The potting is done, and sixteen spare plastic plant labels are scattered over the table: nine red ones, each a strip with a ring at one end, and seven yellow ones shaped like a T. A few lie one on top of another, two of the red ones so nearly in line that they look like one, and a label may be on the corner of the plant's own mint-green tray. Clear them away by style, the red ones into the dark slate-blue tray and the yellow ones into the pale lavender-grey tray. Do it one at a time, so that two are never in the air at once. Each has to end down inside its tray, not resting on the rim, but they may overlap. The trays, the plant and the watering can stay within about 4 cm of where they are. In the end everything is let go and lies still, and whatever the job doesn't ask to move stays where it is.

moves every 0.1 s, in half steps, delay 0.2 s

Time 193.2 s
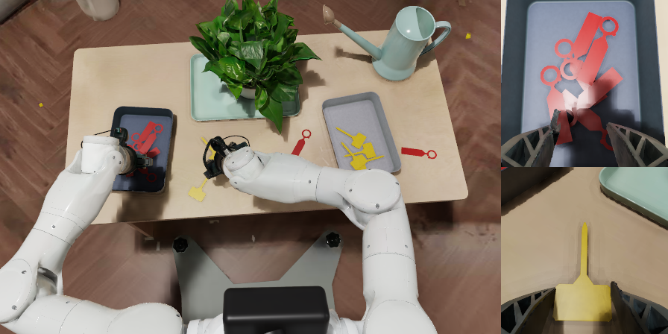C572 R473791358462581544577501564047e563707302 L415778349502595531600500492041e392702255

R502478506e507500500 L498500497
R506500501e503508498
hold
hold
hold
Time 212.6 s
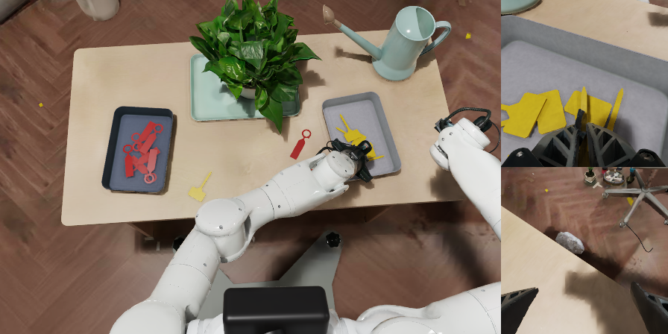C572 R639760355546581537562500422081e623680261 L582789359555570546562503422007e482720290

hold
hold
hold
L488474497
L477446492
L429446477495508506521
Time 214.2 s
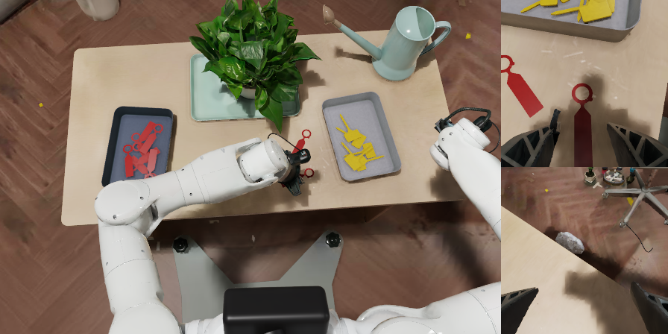C572 R639760355546581537562500422081e623680261 L531779341543589517537500407041e434708297

hold
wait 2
L501540502500496500500
L505582504500492500500
L500584497497494502500
L499558498
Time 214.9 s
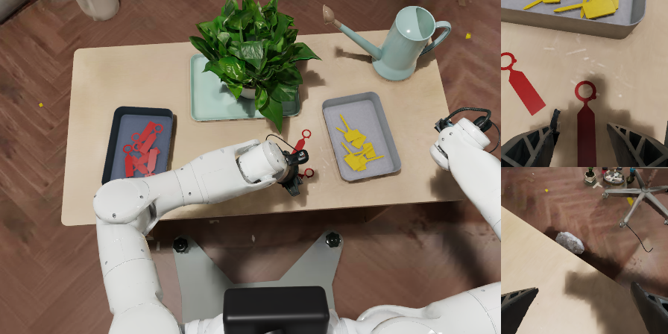C572 R639760355546581537562500422081e623680261 L531784341543589518538501407041e434706297

L498530501e509494506
L499518496e506488508
L497506502501500502491
L498504501500500500491
L498504501500500500473
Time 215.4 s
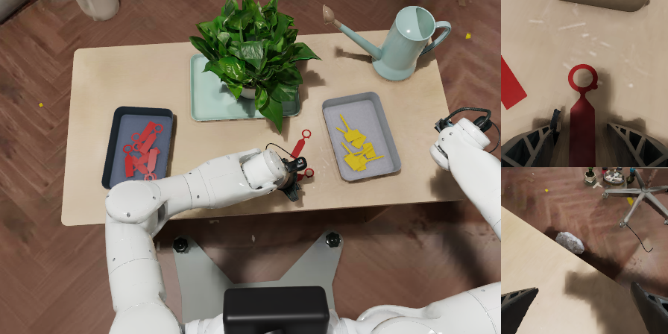C572 R639760355546581537562500422081e623680261 L531794341542589518539500408039e437709297

L497504502500500500477
L496504501500500500487
L496504501498500501487
L496504501500500503487
L496490501
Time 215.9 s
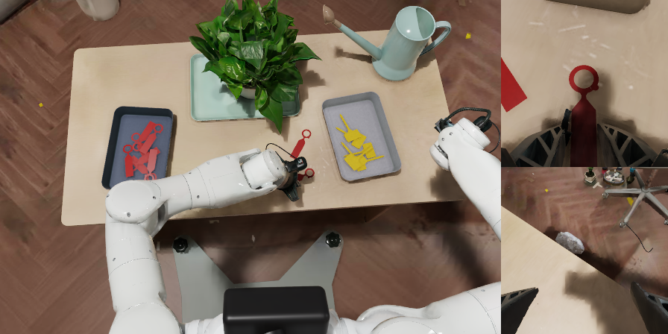C572 R639760355546581537562500422081e623680261 L531794341543589518539500408024e437709297

L497474500
L500440500
L502416503e482450513
L504442505e490460510
L500482503
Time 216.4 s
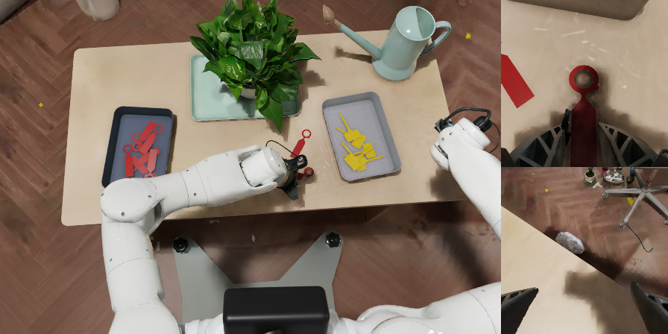C572 R639760355546581537562500422081e623680261 L531784340542589517540499408024e436706298

L496504495
hold
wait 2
L470494502
L441484503500498500490
L398480512500494500490
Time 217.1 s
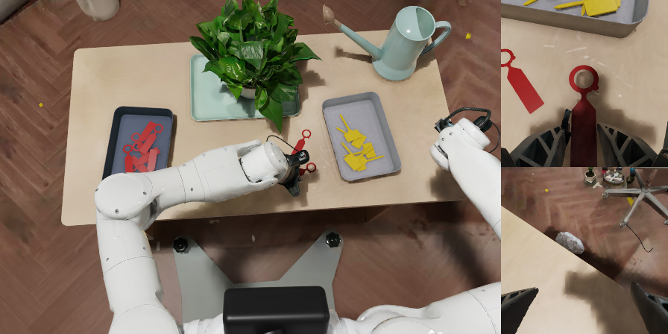C572 R639760355546581537562500422081e623680261 L530782341542589518539500408024e433701298

L374482510500494500490
L359490513501490502490
L362494511500490500490
L361498509500490500490
L358498511500488500490
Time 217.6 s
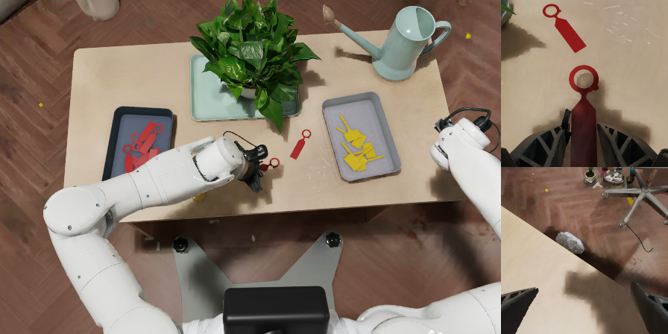C572 R639760355546581537562500422081e623680261 L501778343541589520544500410024e413695289

L359500510500488500490
L361500512501488502490
L356500512501488502490
L356500515500488500490
L353500515500488500490
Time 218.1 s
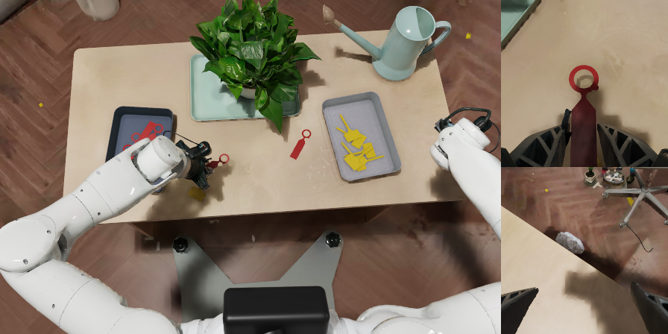C572 R639760355546581537562500422081e623680261 L465778345539589524552500415024e397689273

L355500514501488502490e478504452
L355504514500488503490e485510462
L358508516500490500490
L387532515500492500490
L414558508501494502490
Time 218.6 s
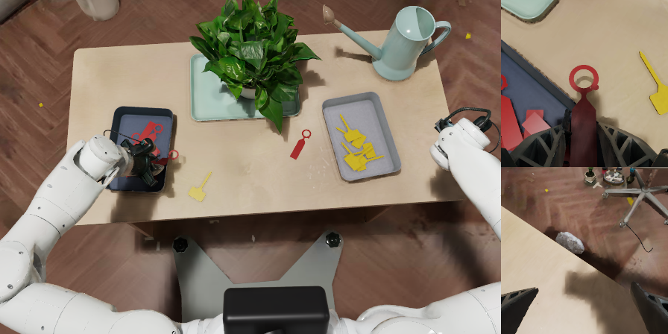C572 R639760355546581537562500422081e623680261 L430779348537589527559500419024e391688261

L460562499
L483552497
L498528501
L498510501
hold
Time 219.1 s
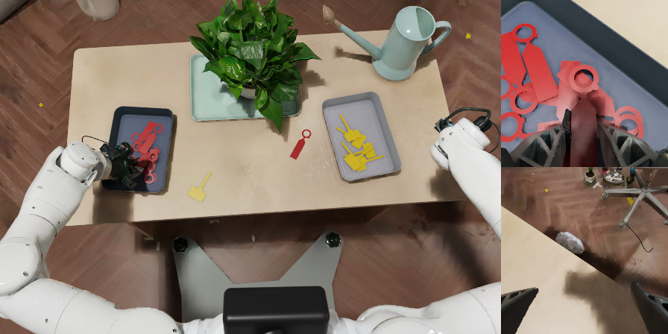C572 R639760355546581537562500422081e623680261 L415790350536589528561500421024e392691263

hold
hold
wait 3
L500498500500500500514
L500500500500500500514
L500500500500500500510
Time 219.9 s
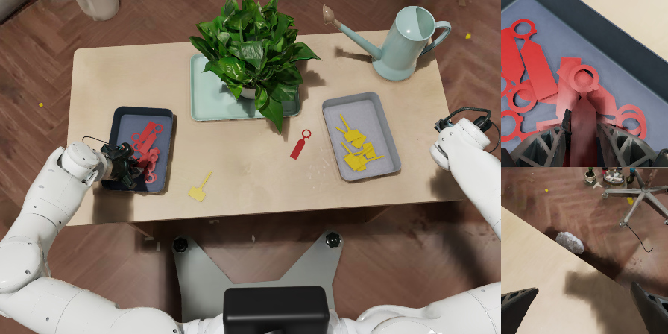C572 R639760355546581537562500422081e623680261 L415791350536589528561500421026e393692264

hold
hold
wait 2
L506472495
L513446491
L554442469503490498487
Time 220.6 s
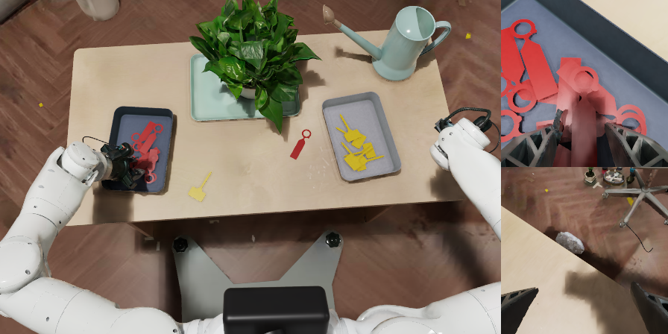C572 R639760355546581537562500422081e623680261 L415790349535589528562500421037e392691262

L589456443506480495487
L619476422509476491493
L624490416512470489500
L624498413511472487500
L618500415508474487500
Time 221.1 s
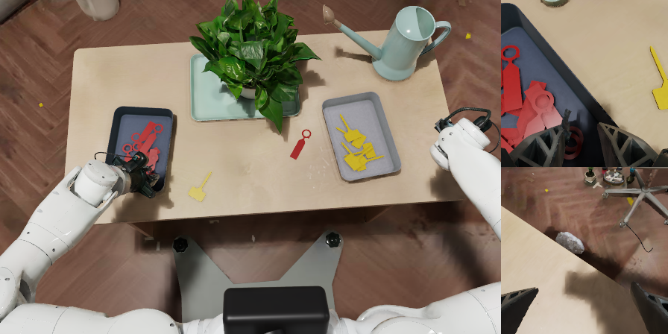C572 R639760355546581537562500422081e623680261 L432780339531586540576503435025e388687249

L591500432503484490500
L567502446500494493500
L532500477
L515502487
hold
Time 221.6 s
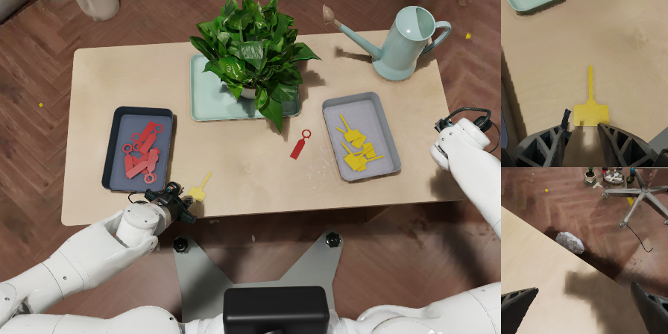C572 R639760355546581537562500422081e623680261 L454779324530581551586500449025e387687244

hold
L518520529
L535540559
L541550571
L538550574501498502500
L522546544
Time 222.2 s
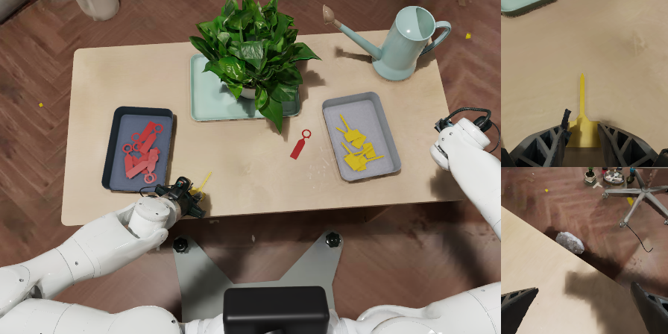C572 R639760355546581537562500422081e623680261 L460785331531581550586499449025e389691253

L505542514
L494532499
L499518498
L500508500500500500491
L499506498500500500491
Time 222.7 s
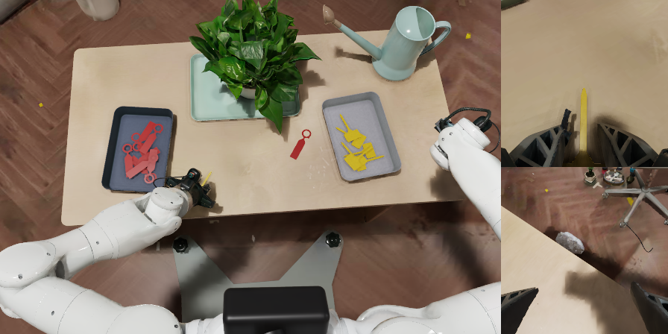C572 R639760355546581537562500422081e623680261 L463794338529581551587500450025e394698264

L499504498500500500480
L499504498498500501484
L499504498
L499504498e498508494
L498504497e500508493
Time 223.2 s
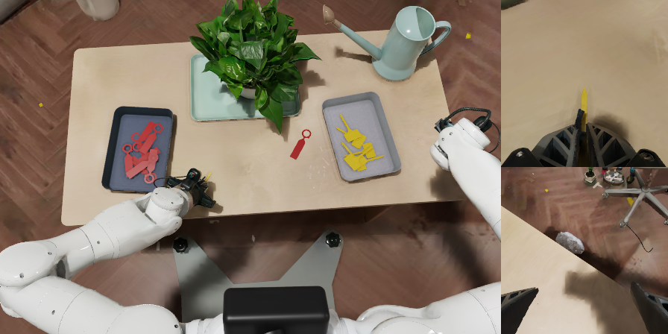C572 R639760355546581537562500422081e623680261 L464795338530581551587500450005e394698264

L496488498
L496474498
L501440502
L501416502
L501440504
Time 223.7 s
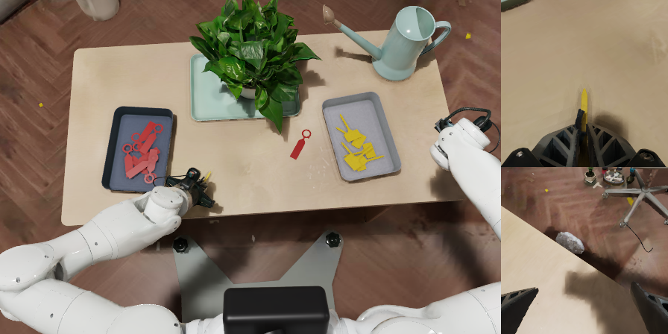C572 R639760355546581537562500422081e623680261 L463790337529582550587500450005e393697262

L502478506
hold
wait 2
L531488505502502499497
L563478512
L611476516503510498497
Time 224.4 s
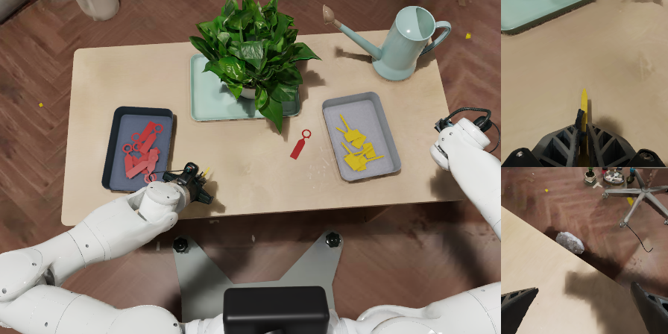C572 R639760355546581537562500422081e623680261 L464782338529581551587500450005e394695263

L637480522503514498497
L646488525504514495497
L643492527505514496497e579560571
L642498526505514496497e586564561
L646498525505514494497
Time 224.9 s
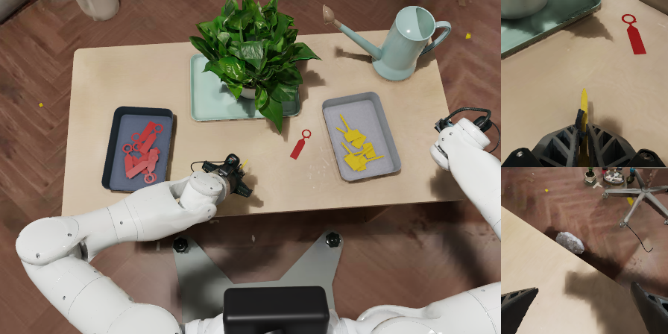C572 R639760355546581537562500422081e623680261 L494778343535579550582500443005e405702278

L643498527506516495497
L642500526508516497497
L640500527508516497497e610536536
L641502524505516496497e615534526
L639502525504512495497
